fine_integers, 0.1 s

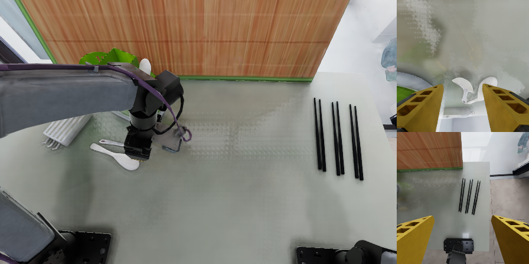R 277 -351 312, 45 2 -89, 0 -100 -3, 93. L 266 173 32, -2 25 -97, -99 9 5, 62. Camera 61 -4 543, 43 5 -90, 6 -100 -3
27653,-35102,31218,-30328,139,-7165,9300,26588,17346,3215,-19951,22068,3001,6173

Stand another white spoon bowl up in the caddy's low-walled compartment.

27644,-35075,31232,-30319,140,-7169,9300,26716,17344,2324,-20414,21794,2890,6164
